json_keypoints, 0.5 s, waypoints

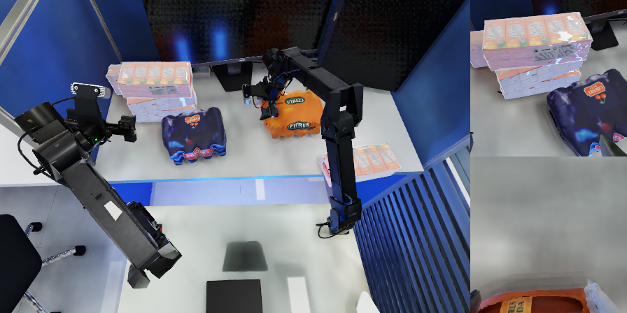R 417 -82 80, -4 32 -95, 100 8 -1, 72. L 213 321 318, 85 -16 -51, -18 -98 1, 88. Camera -181 38 828, 47 -2 -88, -3 -100 1
{"right": {"points": [421.7, -120.1, 193.7, 371.0, -85.5, 80.7, 463.2, -77.7, 79.6]}, "left": {"points": [111.6, 339.8, 378.6, 203.9, 267.8, 318.6, 222.9, 373.7, 317.4]}}

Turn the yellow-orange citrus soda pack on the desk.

{"right": {"points": [437.0, -186.4, 183.8, 392.3, -155.4, 67.5, 482.9, -168.3, 65.2]}, "left": {"points": [111.7, 339.8, 378.7, 203.9, 267.8, 318.7, 223.0, 373.7, 317.4]}}
